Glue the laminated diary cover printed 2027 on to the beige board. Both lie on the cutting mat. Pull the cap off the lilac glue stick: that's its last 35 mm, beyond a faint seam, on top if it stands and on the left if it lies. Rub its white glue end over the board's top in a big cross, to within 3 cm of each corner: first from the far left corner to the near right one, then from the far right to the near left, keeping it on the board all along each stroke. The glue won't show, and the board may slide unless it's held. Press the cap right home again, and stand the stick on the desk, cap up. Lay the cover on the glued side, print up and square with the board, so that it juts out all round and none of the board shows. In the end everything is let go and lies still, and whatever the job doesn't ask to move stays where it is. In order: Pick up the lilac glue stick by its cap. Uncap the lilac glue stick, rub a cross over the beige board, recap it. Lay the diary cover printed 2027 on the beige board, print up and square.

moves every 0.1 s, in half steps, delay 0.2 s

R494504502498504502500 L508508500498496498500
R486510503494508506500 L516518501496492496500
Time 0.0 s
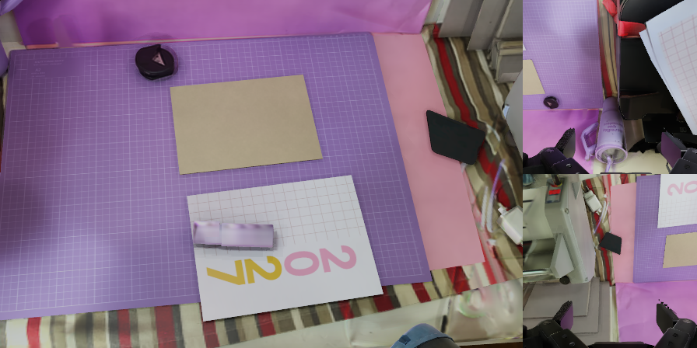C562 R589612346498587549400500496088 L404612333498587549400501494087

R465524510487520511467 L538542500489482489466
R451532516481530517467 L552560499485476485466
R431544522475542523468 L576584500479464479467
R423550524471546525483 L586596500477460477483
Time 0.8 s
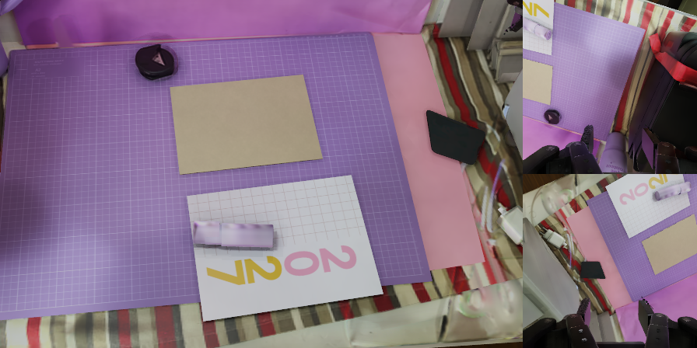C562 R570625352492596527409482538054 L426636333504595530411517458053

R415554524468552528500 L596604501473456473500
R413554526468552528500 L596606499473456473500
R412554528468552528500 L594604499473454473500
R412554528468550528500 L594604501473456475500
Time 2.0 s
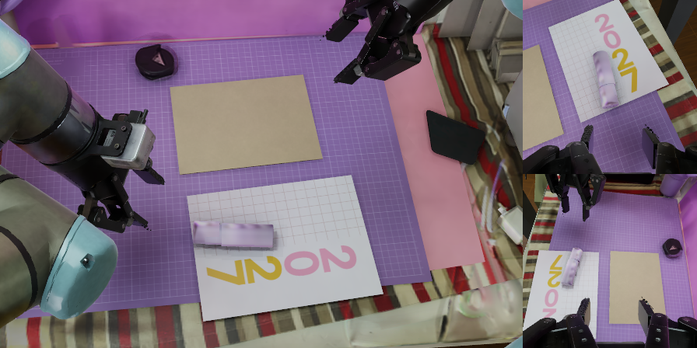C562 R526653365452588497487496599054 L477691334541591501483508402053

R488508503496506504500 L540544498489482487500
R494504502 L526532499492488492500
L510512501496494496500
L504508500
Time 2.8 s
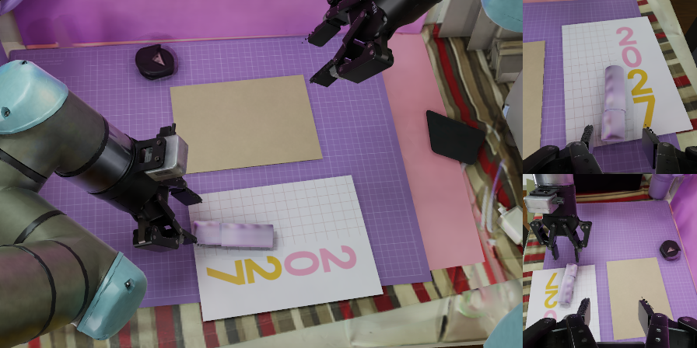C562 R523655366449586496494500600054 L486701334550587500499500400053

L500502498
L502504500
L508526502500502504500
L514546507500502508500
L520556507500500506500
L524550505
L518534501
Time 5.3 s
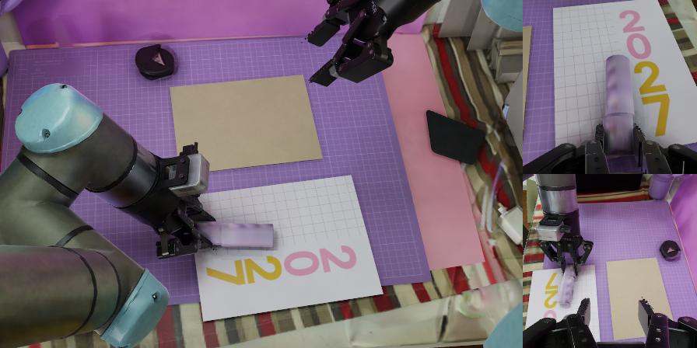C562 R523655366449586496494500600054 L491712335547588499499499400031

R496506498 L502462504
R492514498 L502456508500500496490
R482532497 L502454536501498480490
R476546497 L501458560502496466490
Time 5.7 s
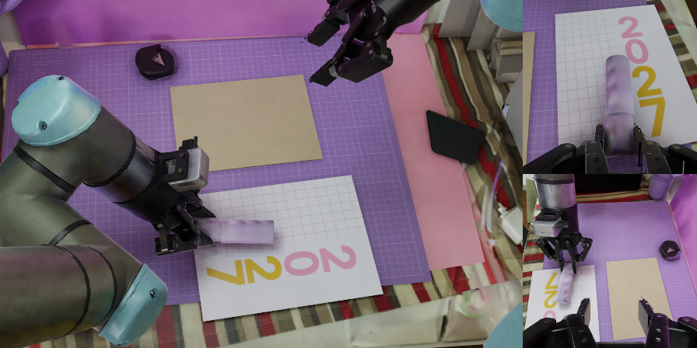C562 R522656366449586497494500600054 L491707335548588499499499400031

R466562494 L501464596503494448490
R462570494 L502470608501492440490
R460568494 L500474610501492440490
R464562496 L501478596501494446490
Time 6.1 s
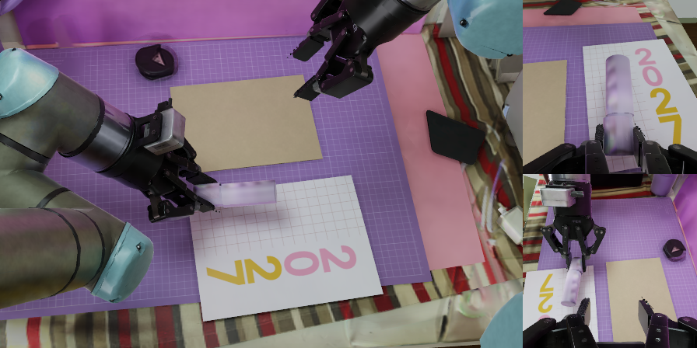C562 R517666365449586497494500600054 L491699349570571502502501400031

R476542497 L500484568502496464490
R484530497 L500490548501496474490
R494512498 L499496520501498490490
R496508498 L497500510
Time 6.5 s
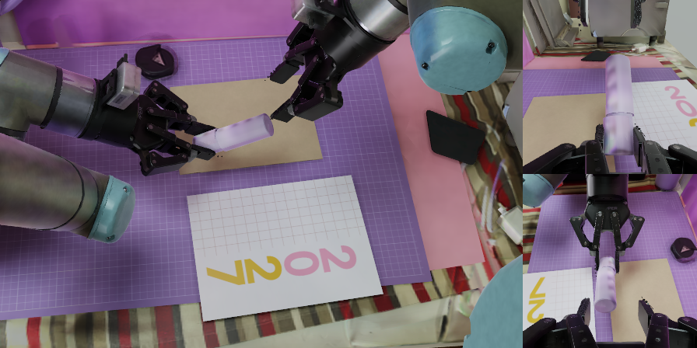C562 R512674365449586497494500600054 L492696363586551505506500400031

hold
hold
hold
hold
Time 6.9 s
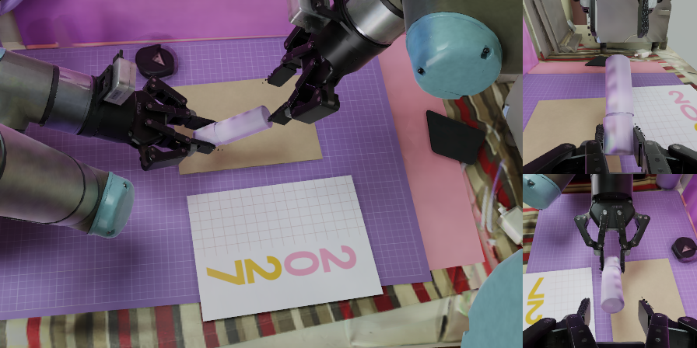C562 R512675365449586497494500600054 L491696364587549505506500400031

R496506498
R494510498
R482526499502500496500
R474540499502498494500
R470552498500498494500
R472550497
R480538499
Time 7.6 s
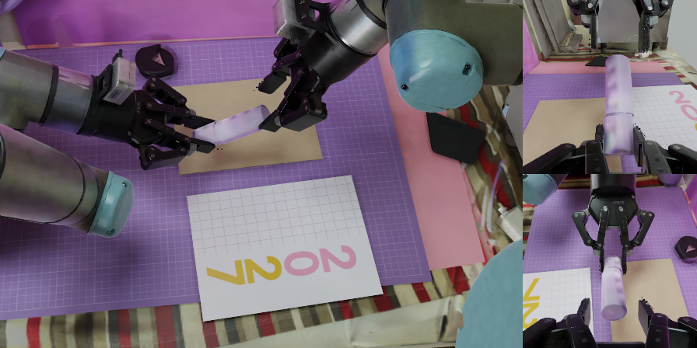C562 R508681365451587497493499600054 L491696364587549505506500400031

R484528497
R492514500500500500460
R496508498500500500460
R500502500500500500460
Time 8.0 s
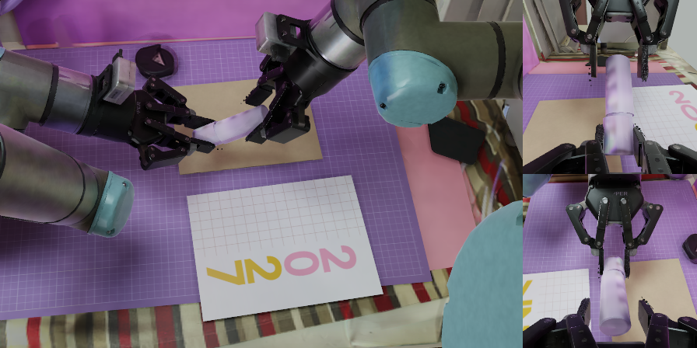C562 R505687364451587497493500600053 L491696364587549505506500400031

R500502500500500500463
R500500500500500500469
R500500500500500500469
R500500500500500500469
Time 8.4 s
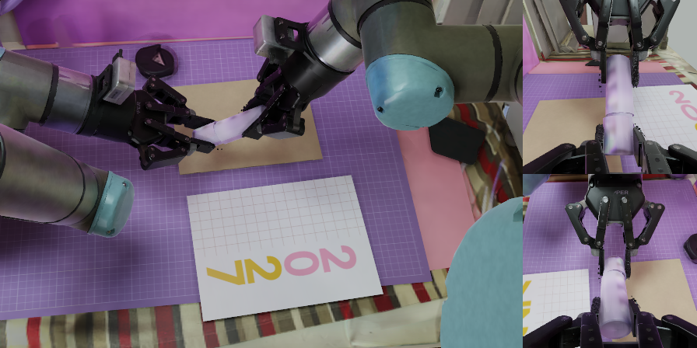C562 R505687364451587497493500600032 L491696364587549505506500400031

hold
R506496500
R512492501
R528482501
R542474504
R544472506 L498504502
R534478504
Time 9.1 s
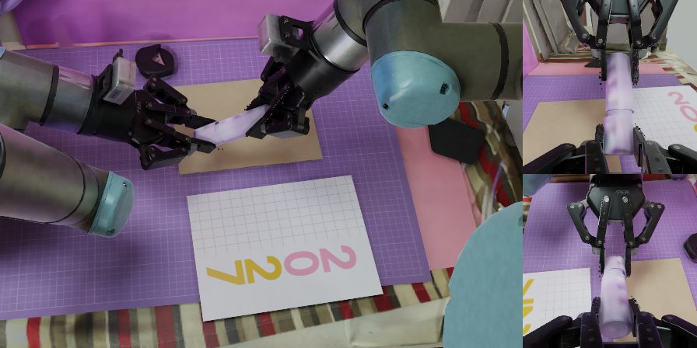C562 R508685364451587496493500600032 L491695364587548505506500400031

R520488503
R512494503
R504498504
R504498504
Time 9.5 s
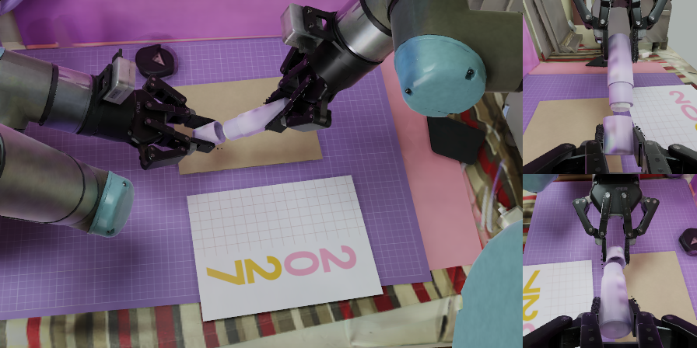C562 R512683364451587496493500600032 L491695364587549505506500400031

R504498504
R504498504
R502498502
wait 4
R498498504504496498490 L498502504
R498498508506492496490 L496506508500496500490
R489496521519474487490 L487514519498492502490
R480496533529460481490 L480520529498488504490
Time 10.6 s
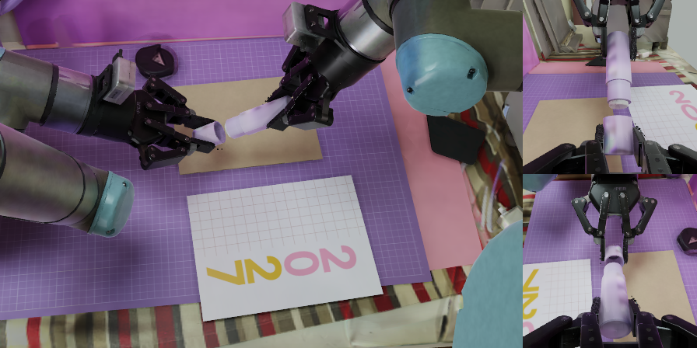C562 R513682366452588498491498600032 L491696365587549506506500400031

R474494547541444472490 L474528541498486506490
R473494553548438470490 L471532549500484506490
R469492556550434469490 L467534552500482506490
R469492556550432469490 L467534552500482506490
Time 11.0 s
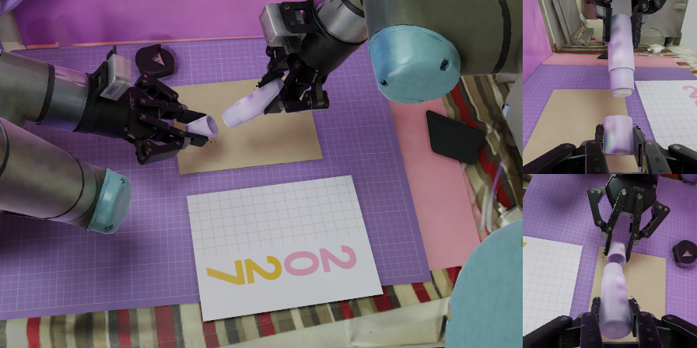C562 R510681372463593504466482593032 L488700370585551511513499401031

R463496554550434469490 L472530545500484504490
R457504552550434467490 L476526539500486504490
R444516545550434469490 L483518525500492502490
R436528541548432466490 L487512517500494502490
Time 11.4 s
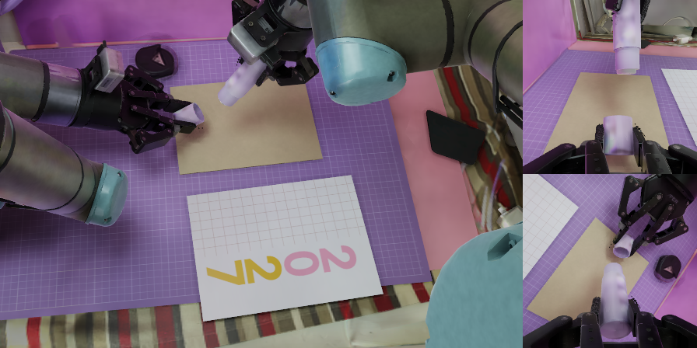C562 R505679383477595522428468562032 L483705379582554520524500403031

R426538534548432468490 L494506508
R422542534548434466490 L498502502
R418544532550434469490
R418544532550434469490
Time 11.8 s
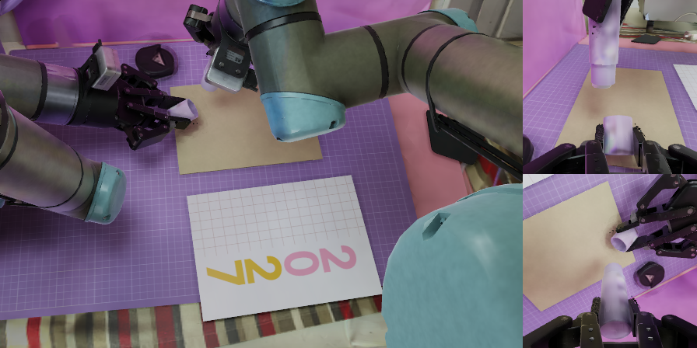C562 R492684392482587545404474511032 L481707381581554523527500404031

R425546526543440472490
R433544523539446474490
R459534512523468483490
R480524505510486493490
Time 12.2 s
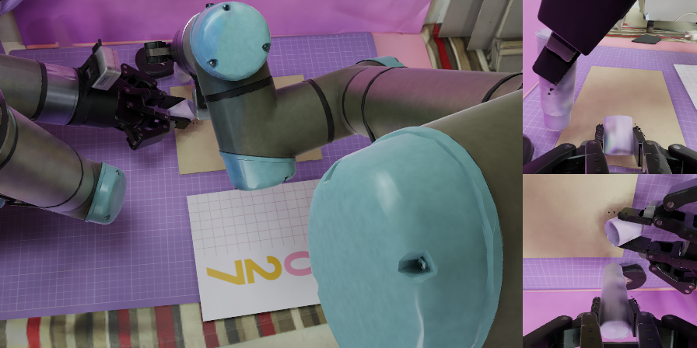C562 R479692398476575561405495469032 L481707381581554523527500404031

R494512498
R494508496
R496504496
R496504496
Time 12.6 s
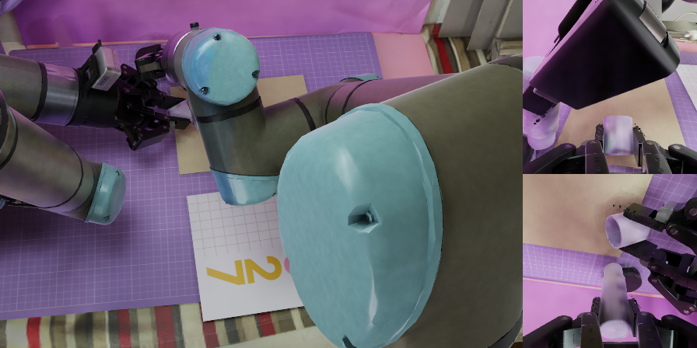C562 R477694399475573564407500464032 L481708381581554523527500404031

R498504498
hold
hold
hold
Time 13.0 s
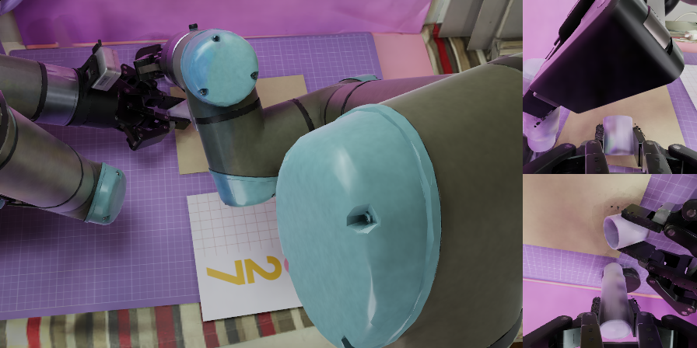C562 R477695398475573563407500464032 L481708381581554523527500404031

hold
R500502498 L500504500
R498506498 L500508500
R498512498 L502516500
R498518498498498498490 L502520500
R502514498 L502518502
R506510496 L500512502
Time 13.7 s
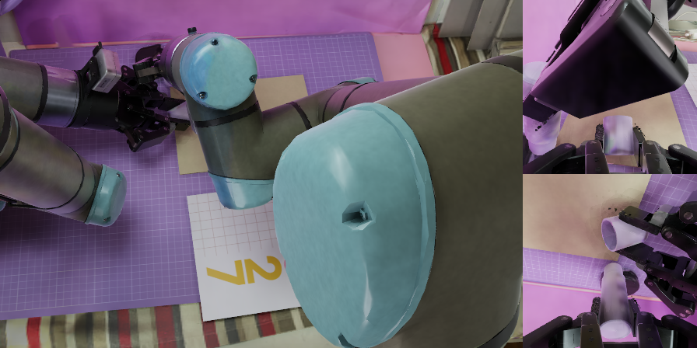C562 R476696398475573563407500463032 L481709381581554523527500404031

R512504497 L500508502
R518504493 L500504500
R529504489
R535502486
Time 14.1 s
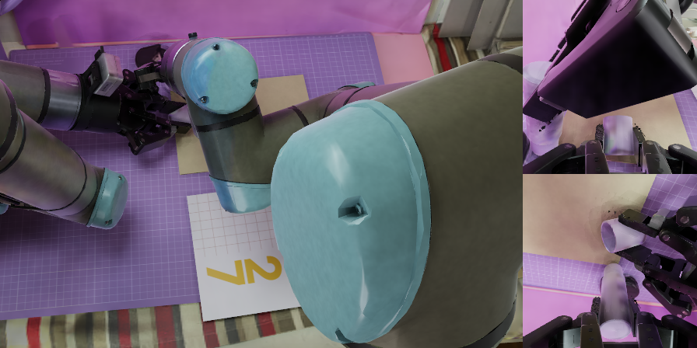C562 R477698397474574562407500462032 L481711381581554523527500404031

R547502480
R553500475496502500490
R566500467494502498490
R572500464494502498490
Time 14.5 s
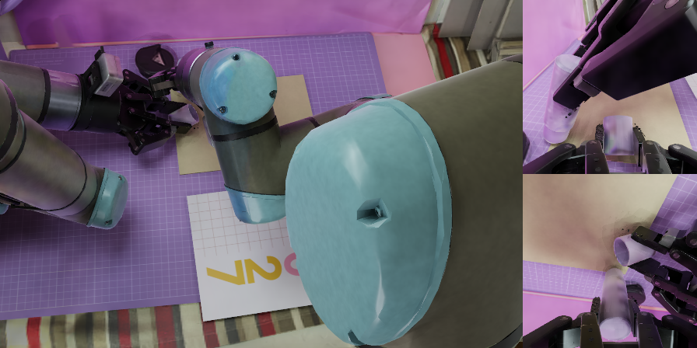C562 R484698393475574562407500462032 L481711381581554523527500404031

R576498462496500498490
R576498462496500498490
R576498462496500498490
R574498462496502498490
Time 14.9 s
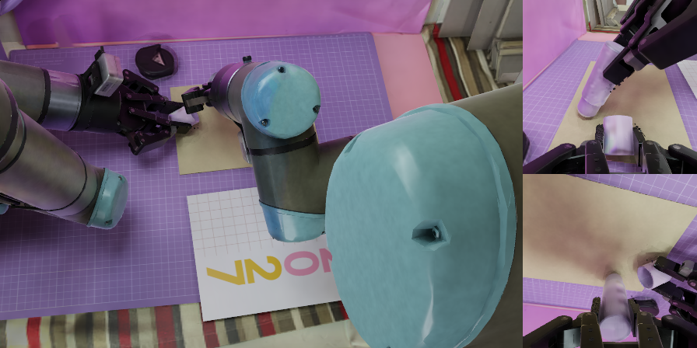C562 R495699386476577560407500463032 L481711381581554523527500404031

R574498464494502498490
R574496464
R576498462494500498490
R576498460
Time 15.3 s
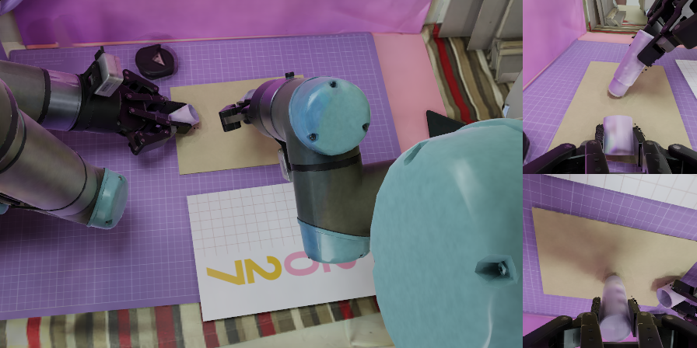C562 R509699378477579557407500463032 L481711381581554523527500404031

R576498462494500498490
R574498462
R570498464494500498490
R566498465
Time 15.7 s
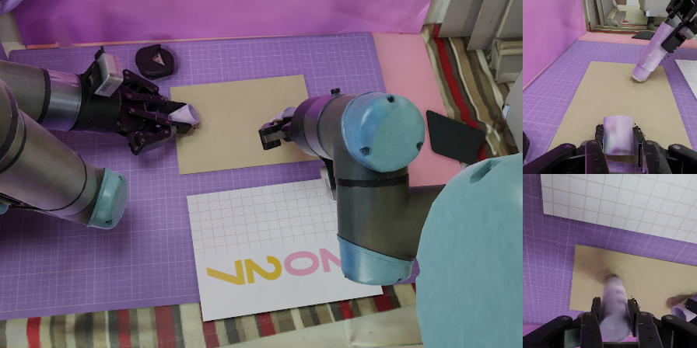C562 R522699371478581554407500463031 L481711381581554523527500404031

R555498473494500498490
R549498477494502498490
R533498486
R522498491
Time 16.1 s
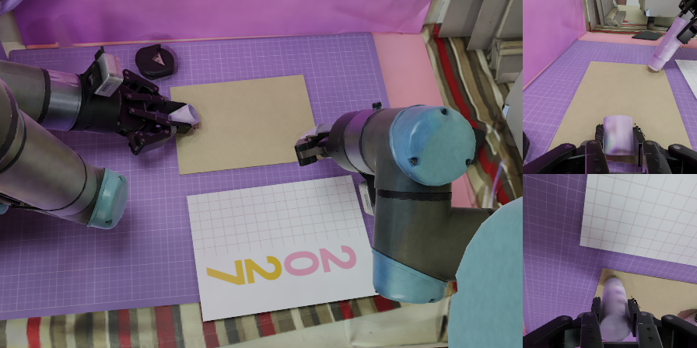C562 R532699365479583551407499462031 L481711381581554523527500404031

R510494497
R506490498
R501478516498504498490
R498468532496508498490
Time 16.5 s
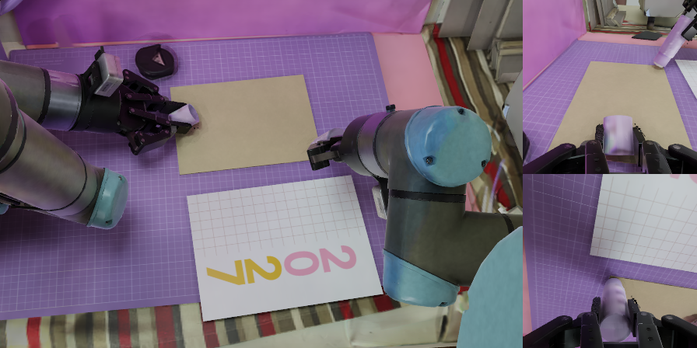C562 R534698364479584551407499463031 L481711381581554523527500404031

R488470579492518498490
R478484613488526497490
R471496643484534497490
R473498643482534497490
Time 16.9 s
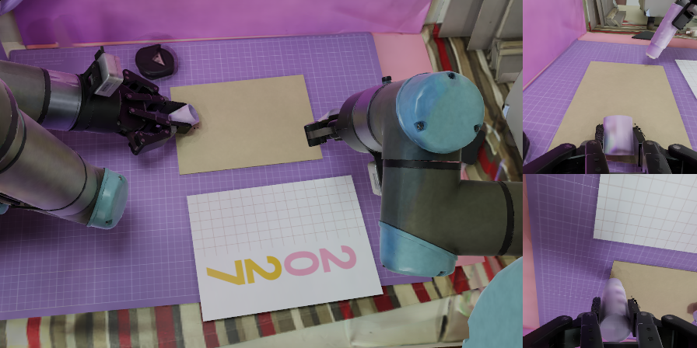C562 R532694375485586548404499472031 L481711381581554523527500404031

R475500633484532497490
R478502623486528495490
R486508573492518498490
R494510534496508500490
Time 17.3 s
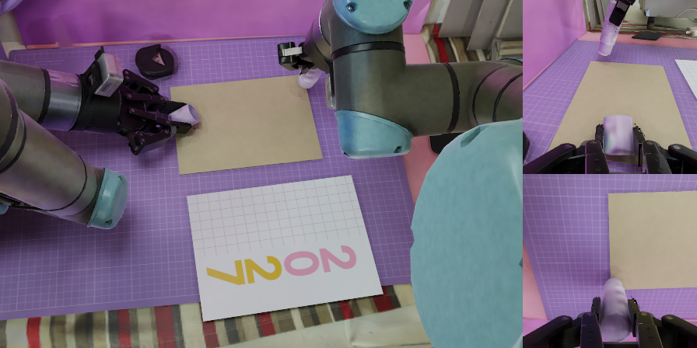C562 R528694399496591541400499492031 L481711381581554523527500404031

R500510500
R502504502
hold
hold
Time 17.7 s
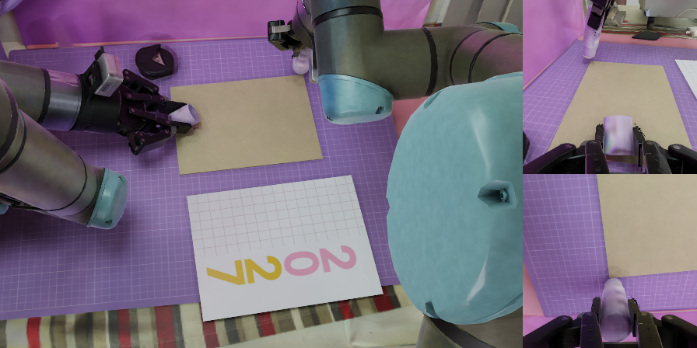C562 R526695403497592540400499495031 L481711381581554523527500404031

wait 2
R502504502
R502508502
R502514502
R502516500
R498514496
R494508492
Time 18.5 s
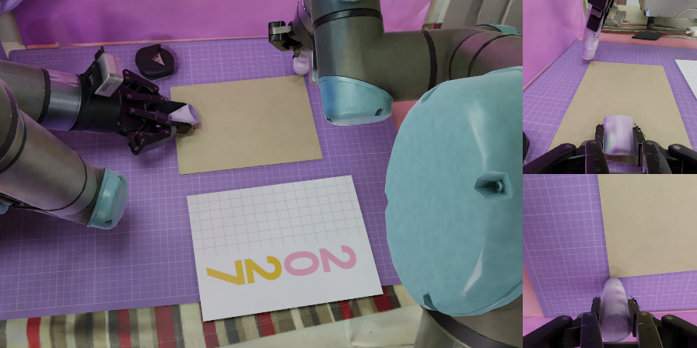C562 R527697404497592540400499495031 L481711381581554523527500404031

R489504487
R483504483
R475502475
R472502468498500498490
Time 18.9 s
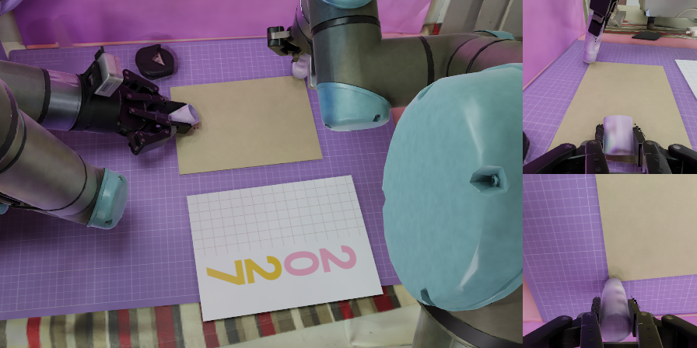C562 R526698403497592540400499495031 L481711381581554523527500404031

R460502458496500498490
R454502452494500500490
R445502441494500500490
R443502439494498500490
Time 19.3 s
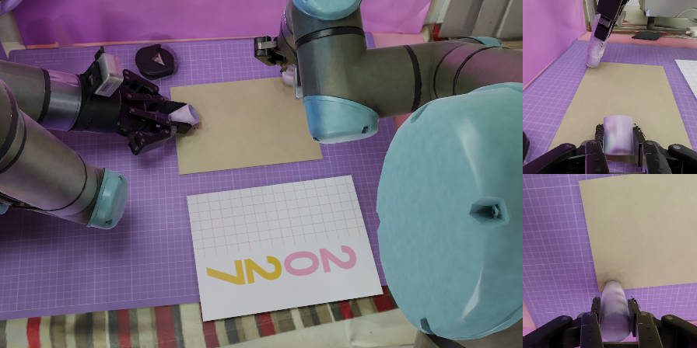C562 R520699396498592539400500496031 L481711381581554523527500404031

R439502435494498500490
R441500437494498500490
R439500435494500500490
R441500437494500500490
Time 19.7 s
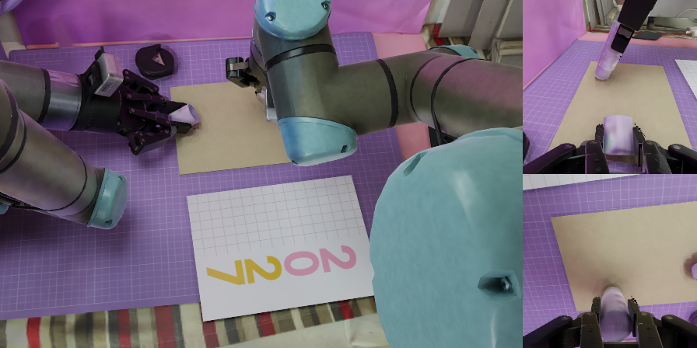C562 R510699386498594535400500495031 L481711381581554523527500404031

R441500437494500500490
R441500435494500500490
R441500435494500500490
R441500435494500500490
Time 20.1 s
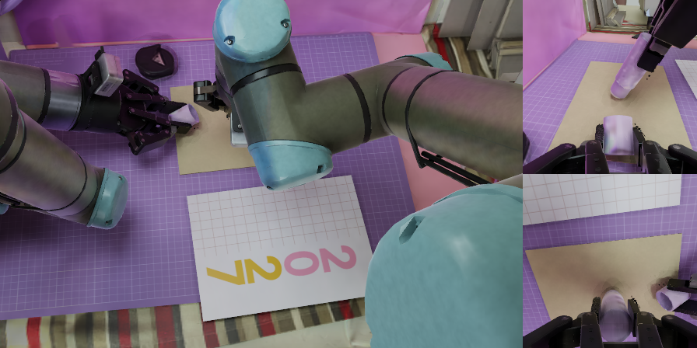C562 R501699376498595532400500496031 L481711381581554523527500404031

R441500437494498500490
R441500437494498500490
R447500443494498500490
R453498449494500500490
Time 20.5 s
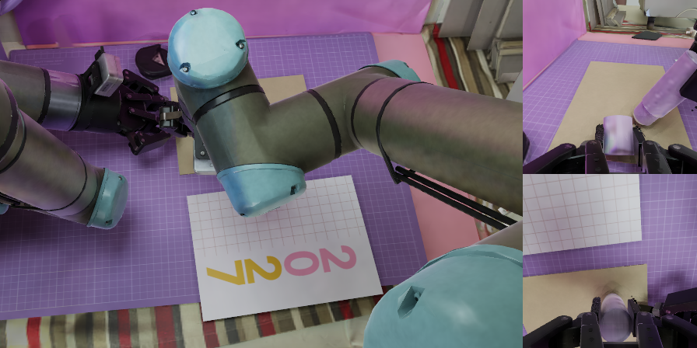C562 R490699364498596528400500495031 L481711381581554523527500404031

R462498460
R468498466494500500490
R479498479
R489498487
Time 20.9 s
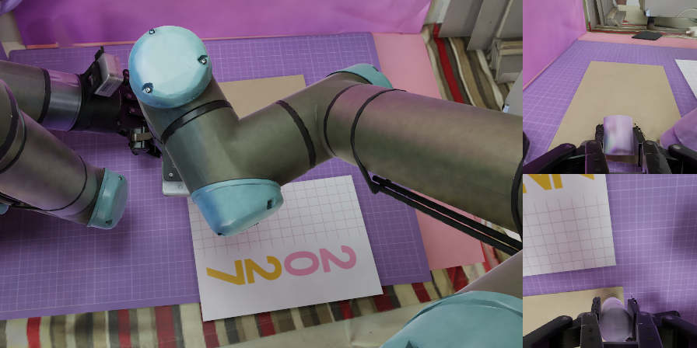C562 R483699356499597525400500496031 L481711381581554523527500404031

R496490494
R496478496
R514462499489514509490
R528452501479526517490 L500498500
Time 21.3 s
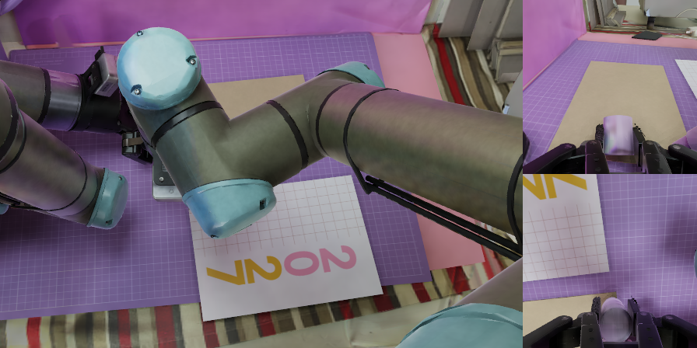C562 R482699355499597524400500496031 L481711381581554523527500404031

R556446507464548532490 L502484496
R568444507456558540490 L504470492500502498490
R578444510450566545490 L515452479502508492490
R576442510450566543490 L522446467503512488490
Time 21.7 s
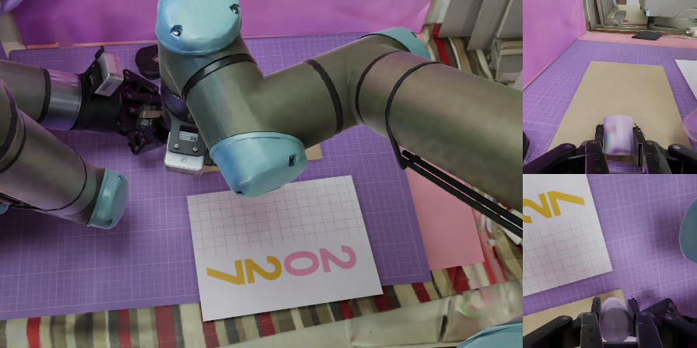C562 R489690355486599507403485521031 L481709381581554522527500404031

R567444511450566543490 L528442459503512486490
R561442513450566543490 L530442458503512486490
R549442515450566545490 L530442458503512486490
R541442516450566545490 L528444457505514486490
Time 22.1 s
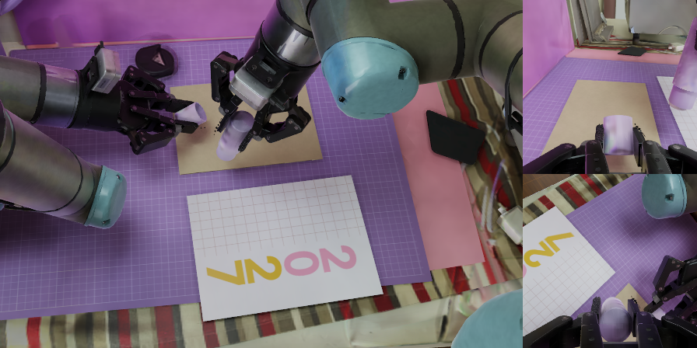C562 R502680357458590487427475564031 L486700375586548517520499402031

R533444518450566545490 L528442457505514486490
R531444518448564543490 L530444458505514486490
R527450515454556538490 L528446459503512486490
R525456513460550532490 L524454463503510488490
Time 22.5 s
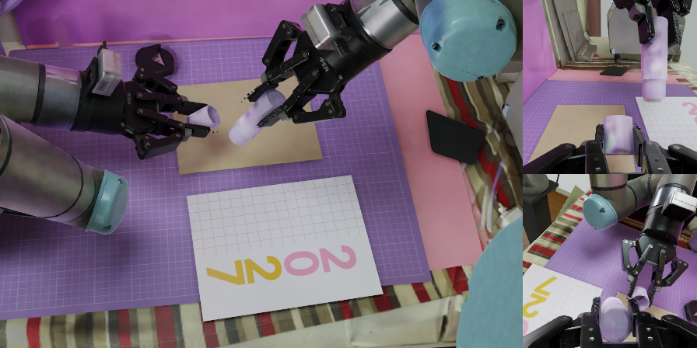C562 R508670360429569485467485593031 L491691367591540511512500401031

R516472507477532521490 L515466475503508490490
R510482505485522513490 L511474483502506494490
R502494500494508506490 L504486492
R502498500496504504490 L502492496
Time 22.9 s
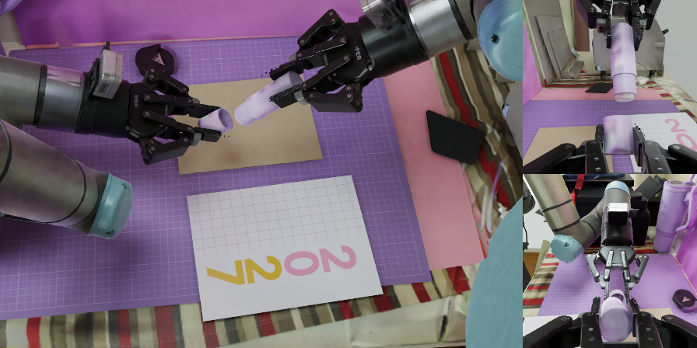C562 R512664362417555492491500600031 L494685362594534506506500400031

L500496498
L500496500
hold
hold
